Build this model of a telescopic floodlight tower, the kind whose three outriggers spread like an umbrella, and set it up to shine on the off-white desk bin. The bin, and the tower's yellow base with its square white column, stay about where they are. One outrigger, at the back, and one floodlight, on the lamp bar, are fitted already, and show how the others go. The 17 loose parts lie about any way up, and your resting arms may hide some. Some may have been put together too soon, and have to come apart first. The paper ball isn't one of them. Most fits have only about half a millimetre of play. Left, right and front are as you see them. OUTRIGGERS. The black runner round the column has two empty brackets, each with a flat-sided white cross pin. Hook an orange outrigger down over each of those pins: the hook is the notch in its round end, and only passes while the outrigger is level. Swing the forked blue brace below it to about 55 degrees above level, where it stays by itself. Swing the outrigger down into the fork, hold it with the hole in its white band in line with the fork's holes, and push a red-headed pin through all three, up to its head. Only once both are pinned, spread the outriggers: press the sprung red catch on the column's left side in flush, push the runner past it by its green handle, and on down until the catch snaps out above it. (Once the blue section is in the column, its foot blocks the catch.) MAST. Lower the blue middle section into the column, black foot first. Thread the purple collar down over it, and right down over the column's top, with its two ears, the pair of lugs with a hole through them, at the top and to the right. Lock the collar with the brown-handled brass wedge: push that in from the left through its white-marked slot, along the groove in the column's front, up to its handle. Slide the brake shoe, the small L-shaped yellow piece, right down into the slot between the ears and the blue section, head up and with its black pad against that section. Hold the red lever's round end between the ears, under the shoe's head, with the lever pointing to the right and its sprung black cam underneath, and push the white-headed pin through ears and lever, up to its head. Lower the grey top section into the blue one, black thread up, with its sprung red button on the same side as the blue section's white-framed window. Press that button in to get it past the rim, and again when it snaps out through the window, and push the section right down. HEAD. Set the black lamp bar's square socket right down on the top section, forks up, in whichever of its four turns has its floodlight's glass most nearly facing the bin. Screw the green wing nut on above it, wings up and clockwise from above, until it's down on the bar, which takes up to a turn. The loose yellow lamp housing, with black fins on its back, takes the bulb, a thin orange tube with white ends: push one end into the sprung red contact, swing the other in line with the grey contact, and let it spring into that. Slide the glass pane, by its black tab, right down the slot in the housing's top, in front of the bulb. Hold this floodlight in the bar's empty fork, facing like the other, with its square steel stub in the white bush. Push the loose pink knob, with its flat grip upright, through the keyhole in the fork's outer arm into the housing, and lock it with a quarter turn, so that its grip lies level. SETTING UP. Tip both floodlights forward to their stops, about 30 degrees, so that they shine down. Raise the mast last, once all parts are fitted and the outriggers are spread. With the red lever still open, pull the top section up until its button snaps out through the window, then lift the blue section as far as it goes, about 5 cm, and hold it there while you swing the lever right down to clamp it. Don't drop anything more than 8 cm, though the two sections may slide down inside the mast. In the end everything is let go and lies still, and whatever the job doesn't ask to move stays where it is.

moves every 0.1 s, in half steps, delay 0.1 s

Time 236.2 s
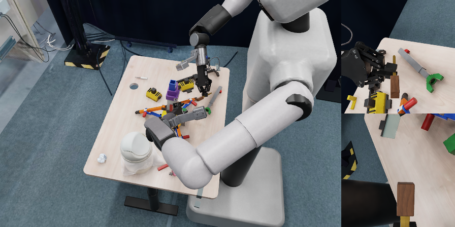C553 R543742457513563424445569547009e591649535 L517736437538550578535570438029e518655327

R500502496
hold
hold
hold
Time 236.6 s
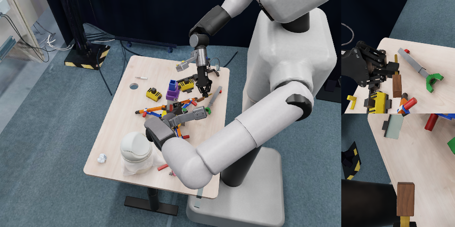C553 R543742456514563423445569547009e590650535 L517736437538550578535570438029e518656328

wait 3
L515500511
L531502520
L548502530
L555502536
L557502536
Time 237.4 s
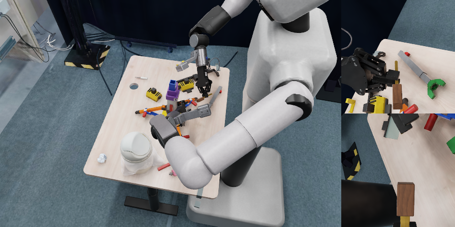C553 R543742456514563423445569547009e590650535 L524737442537551578535570438029e519657328

L554502532
L536502523
L529502520
L525504520
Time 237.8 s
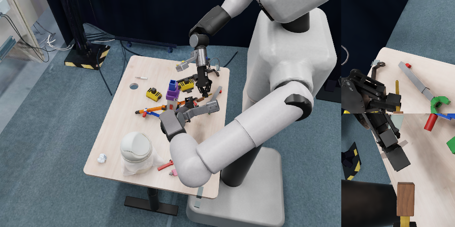C553 R543742456514563423445569547009e590650535 L531738446537551578534570437029e519659330

L525504520
L519504517
L515506515e505516508
L511506513e506516506
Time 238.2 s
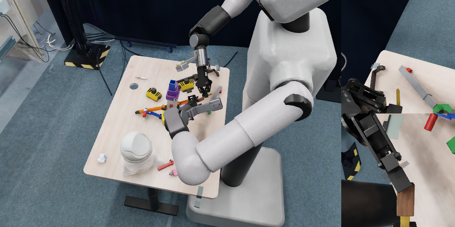C553 R543742456514563423445569547009e590650535 L535739450538551577534570437029e519661332

L505504508
L503504510
L505506512
L507506515
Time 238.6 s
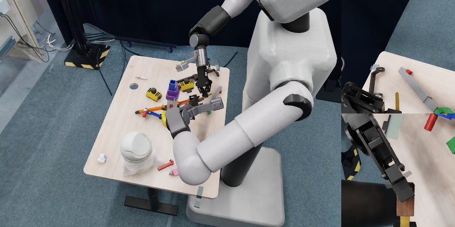C553 R543742456514563423445569547009e590650535 L536740451538551577534570437029e520663333

L505504510
L502500506502500500477
L500498504502500500477
L500498502500500500486
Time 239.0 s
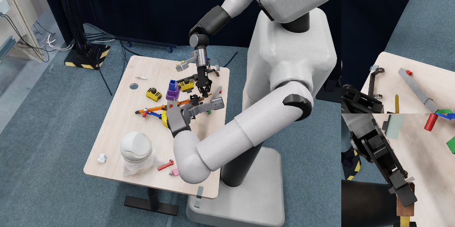C553 R543742456514563423445569547009e590650535 L536740452538550578534570438014e520664334

L502500500500500500493
L502500500500500500493
L500500502500500500493
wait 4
R500500500500500500514
R500500500500500500514
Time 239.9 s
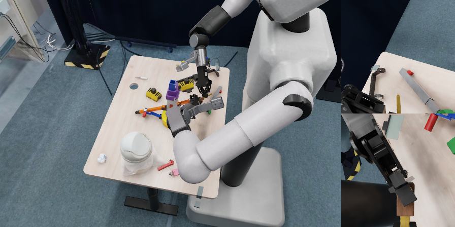C553 R543742456514563423445569547010e590650535 L536741452538550578534570438014e520664335

R500500500500500500511
hold
hold
hold
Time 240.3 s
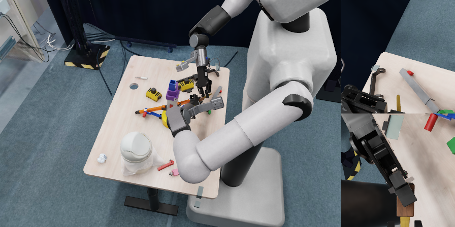C553 R543742456514563423445569547021e591649535 L536741453538550578534570438014e520664335

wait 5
R499488516
R496476530
R489466543
R486460547
R490476531
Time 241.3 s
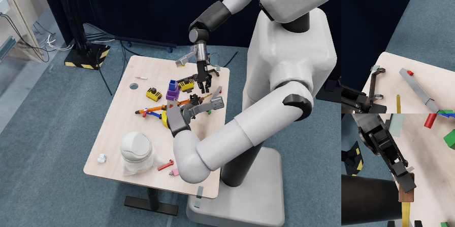C553 R543736463514562423445570546021e592647536 L536741453538550578534570438014e520664335

R493492512
hold
hold
L495494490498496496490
L490488479497492490490
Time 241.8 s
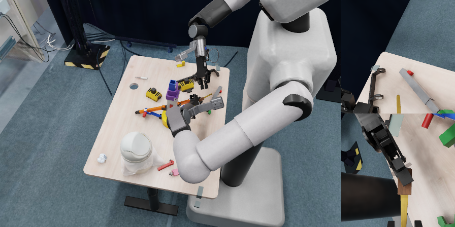C553 R542736464514563423445569547021e593645536 L536740452538550578535570438014e520664334

L477482462493486483490
L467476451491480479490
L458474447492478477490
L454478446492478477490
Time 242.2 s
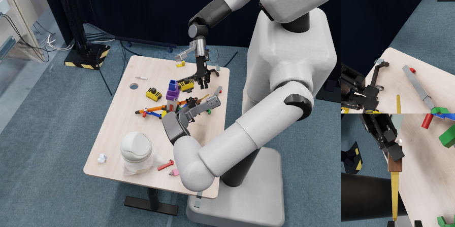C553 R542735464514563423445569547021e593645536 L530736443535549580554559440014e521660326

L468486466497488488490
L466486465497488488490
L457484457493482479490
L460490465493486487490e516492471
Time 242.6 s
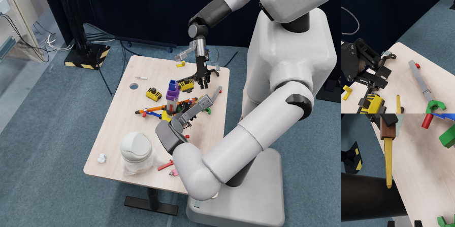C553 R542735464514563423445569547021e593645536 L523733435532548582568548445014e524656320

L462490465495486488490e518496473
L455488457493480479490
L464496465495486486490
L462494469495486486490
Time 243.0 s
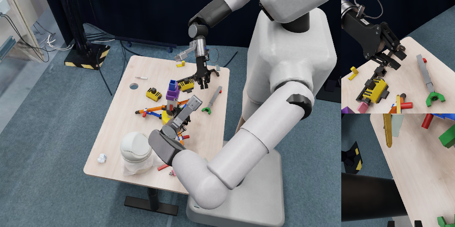C553 R542735464514563423445569547021e593645536 L517731429529548583578539450014e526654315

L457490463491482479490
L462496469493486489490
L468496474495486490490
L470494474493482481490
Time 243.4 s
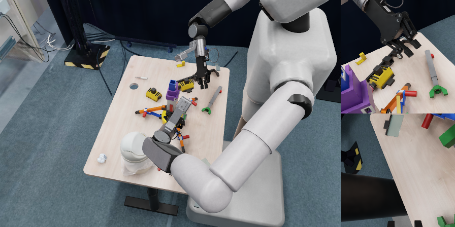C553 R542735464514563423445569547021e593645536 L510730423526548584587526458014e528652312

L470496476495486486490
L475496480495486488490
L477498480493484483490
L481496483495488486490
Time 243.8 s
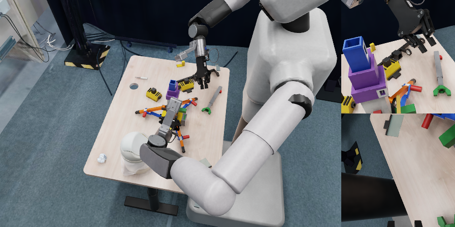C553 R542735464514563423445569547021e593645536 L504729419522549584594512468014e529650310

L485496491495486486490
L484498493493482483490
L496496502497490490490
L499496512e506510500
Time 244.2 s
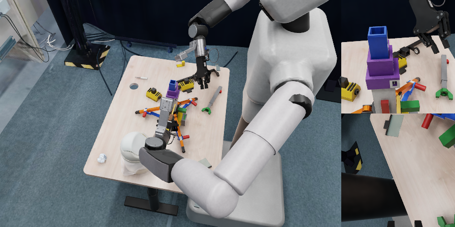C553 R542735464514563423445569547021e593645536 L502729417519550584597502477014e530650309

L501496516500498498490e504512502
L507498517
L505500510
L502500506
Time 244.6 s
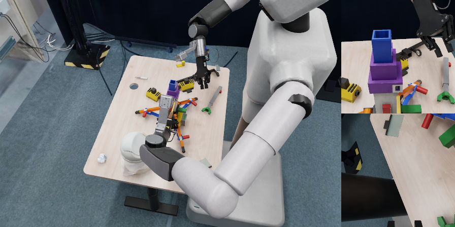C553 R542735464514563423445569547021e593645536 L503729420519550584597501477014e530651309

hold
hold
hold
R498504500500502506500
R494506498499504512500
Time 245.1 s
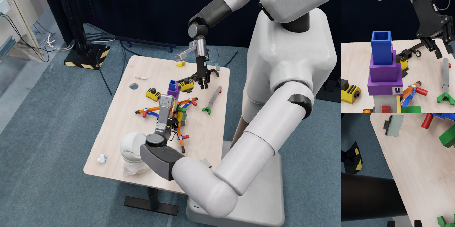C553 R542736465513563423445569547021e594645536 L503729420519550585597501477014e530651310

R495504492495510520500
R493502487492512527500
R493506481492512529500
R490506473492512531500
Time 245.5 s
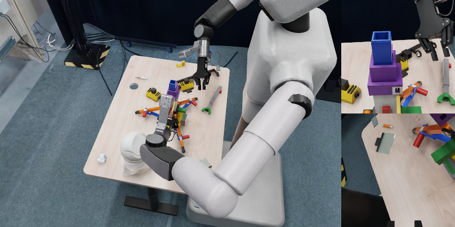C553 R537736462493560421435558549021e598643537 L503729420519550585597501477014e530651310

R490510467490512529500
R487512463490514529500
R483514457490514529500
R483514453490512529500
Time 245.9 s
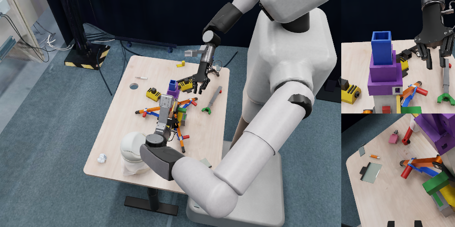C553 R532737456471551419427543553021e599646536 L503729420519550585597501477014e530651310

R481514453490510531500
R479516452490512531500
R479516452490512529500
R483516457490512527500
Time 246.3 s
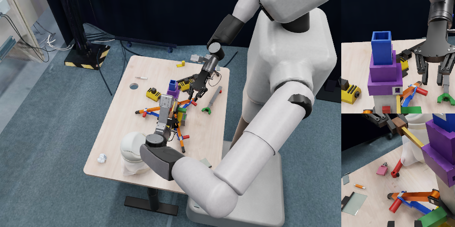C553 R525739447452536420423528558021e597654534 L503729420519550585597501477014e530651310

R492514473495508516500e501542482
R498514476495506514500e505540482
R486508479495508520500
R490510475493508518500
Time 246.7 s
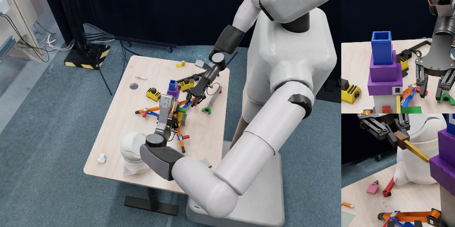C553 R523740442444526421423520561021e597661530 L503729420519550585597501477014e530651310

R495506486495504510500
R497506488497504512500
R493504489497506516500
R495506486495508516500
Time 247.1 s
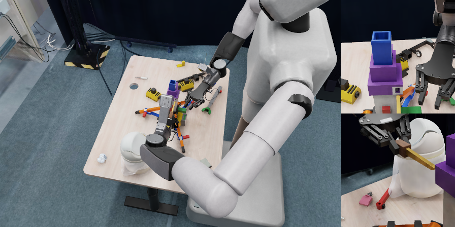C553 R521741439438516423424512564021e596668526 L503729420519550585597501477014e530651310

R495506490495508516500
R495506488492508521500
R493506489492512529500
R499508492495508516500
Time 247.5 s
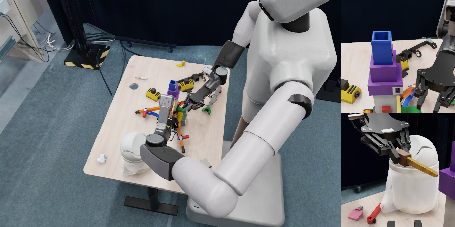C553 R519740437431501427427501569021e596675522 L503729420519550585597501477014e530651310

R502508494
Re510504495
Re510504497
hold
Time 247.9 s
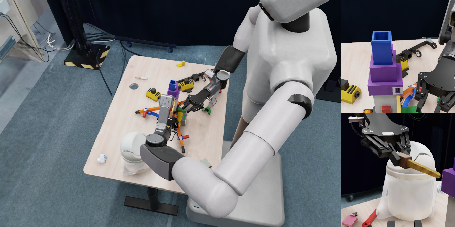C553 R519741437431500428428501569021e597678519 L503729420519550585597501477014e530651310

R504502498
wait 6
L502500506
L503502512
L503502510
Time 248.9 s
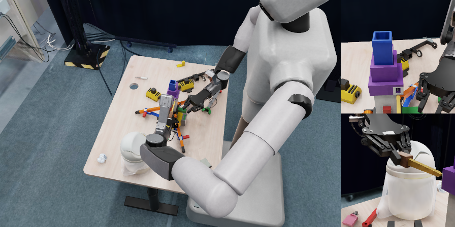C553 R519741437431500428428502569021e598678518 L502729421519550585598501478014e530651310

L503500508502500500490
L501500510
L503500510
L503500510
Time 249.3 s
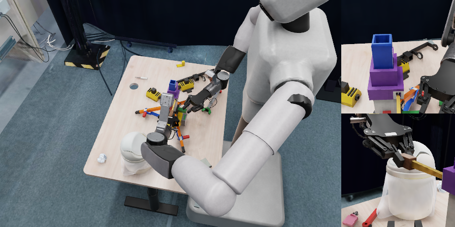C553 R519741437431500428428502569021e598678518 L503729423519549585598501478014e529652311

L503500508
L503500508
L503498510
L503498514
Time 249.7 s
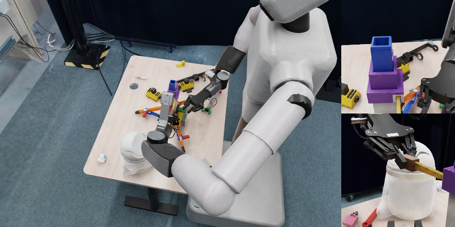C553 R519741437431500428428502569021e598678518 L503729425519549585598501478014e528653312

L505498516
L503498516
L503498514
L503498514
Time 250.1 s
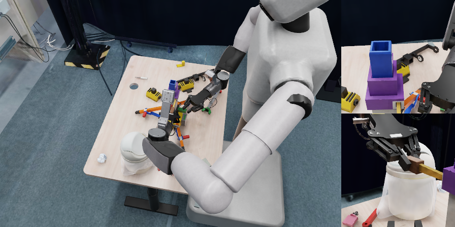C553 R519741437431500428428502569021e598678518 L504729427519549585598501478014e528653313

L503498514
L503498514
L503498514
L503498514
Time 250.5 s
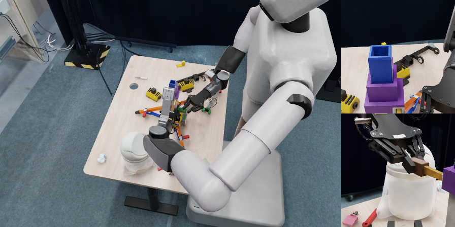C553 R519741437431500428428502569021e598678518 L505729430519549585598501478014e527654314

L503498514
L503498514
L503498516
L503498514
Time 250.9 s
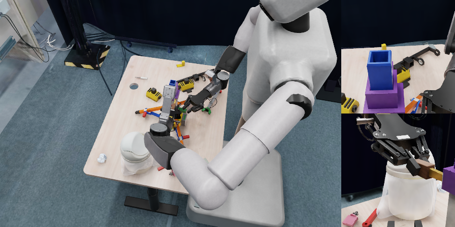C553 R519741437431500428428502569021e598678518 L505729433519549585597501478014e526655315

L503498514
L503500514
L503498514
L503498514
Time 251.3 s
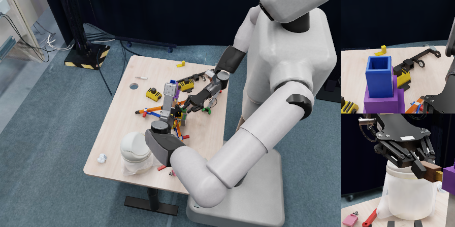C553 R519741437431500428428502569021e598678518 L506729435519549585597501478014e525656317

L503498514e502512504
L503498514e504512504
L501498510
L501498510
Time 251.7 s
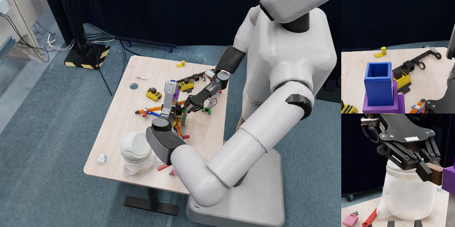C553 R519741437431500428428502569021e598678518 L507729438519549585598501478014e525657318

L501500510
L501498510
L501498508
L500500500
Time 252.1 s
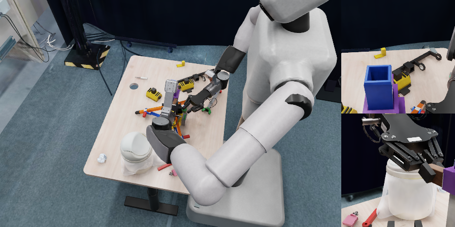C553 R519741437431500428428502569021e598678518 L507729439519549585597501478014e525657318

L500500500
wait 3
L500500502500500500514
L500500502500500500510
L500500502500500500507
hold
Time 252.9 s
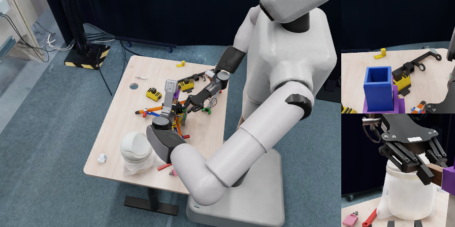C553 R519741437431500428428502569021e598678518 L507729439519549585597501478023e525657318

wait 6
R502504500504498502509 L497490482
R504506500510494505509 L493482463
R501506508517490509506 L489480455494504504500
R497502514523486514500 L489482459489510509500
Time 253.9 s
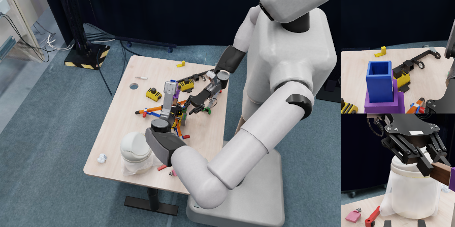C553 R521742436435502424424495565029e597677519 L506727433519551584597501477023e526655315

R494500522527486516500 L492492467483516515517
R494500528529486516500 L494506469479520518517
R495502536529484516500 L497514466476522520511
R495502540527484516500 L495518462477522518500
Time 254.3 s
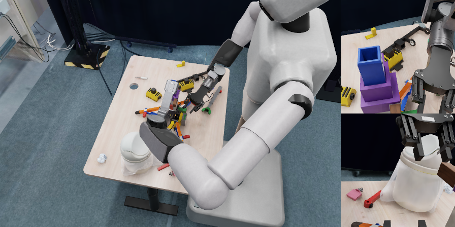C553 R521743439442510419420476555029e597674522 L504728427522563574594508466039e525650314

R497504546529484516500e509476519 L495522454477524518500
R498506550529484516500e511476517 L492526447477522518500
R498506556529486516500 L490530439475522518500e502492494
R502508558529484514500 L491532435475522518500e504496494
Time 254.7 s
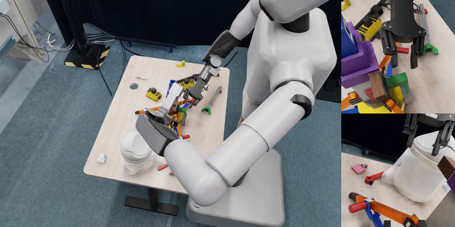C553 R522745449452522415418455535029e598668527 L502735415523580555584513447040e523646314

R497506566529486516500 L490530439477520518500
R499508568529484516500 L493532435477520518500
R497504544515492509500 L497518462487512509500
R495502546515492509500 L497518462485512509500
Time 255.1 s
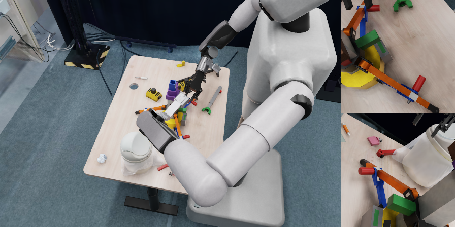C553 R522746460458533415420443518029e598663530 L500740404519589541575513436040e523644313

R502508558525486514500 L492526447479520516500
R498508578529486516500 L494528443477522518500
R498506578527484516500 L498526448477522516500
R496504550517492509500 L500514472485512509500
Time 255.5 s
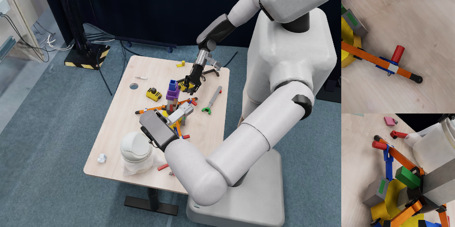C553 R524749472465544418425434496029e598660531 L498746393511597523563511423040e523643314

R494502550517494509500 L501510480485512509500
R501508562523486514500 L498514472481520515500
R496502552515492511500 L503510480485514509500e498504504
R496502552515492509500 L503506488485512509500e495506508
